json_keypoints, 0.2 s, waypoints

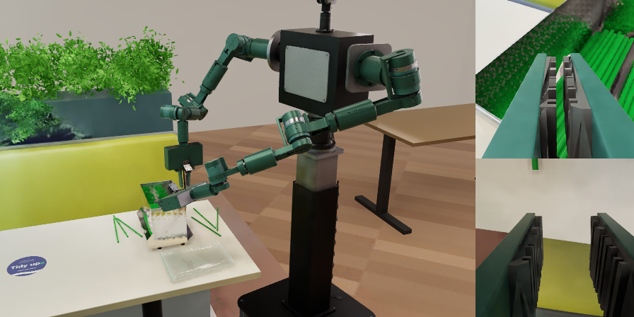R 412 -318 111, 1 0 -100, 100 -6 1, 23. L 610 -82 170, 30 -85 -43, -94 -34 0, 5. Base. Camera 1219 1362 896, -50 -79 -34, -84 54 0
{"right": {"points": [410.4, -318.5, 231.1, 390.6, -316.6, 110.9, 433.1, -319.2, 111.4]}, "left": {"points": [573.6, 20.1, 222.0, 598.2, -85.9, 169.9, 621.4, -77.7, 169.8]}, "base": [0.0, 0.0, 0.000]}

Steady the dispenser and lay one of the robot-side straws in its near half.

{"right": {"points": [394.7, -271.9, 174.8, 373.2, -270.0, 54.8, 416.3, -271.9, 54.8]}, "left": {"points": [573.5, 20.0, 222.1, 598.7, -85.8, 170.1, 620.7, -78.0, 170.0]}}
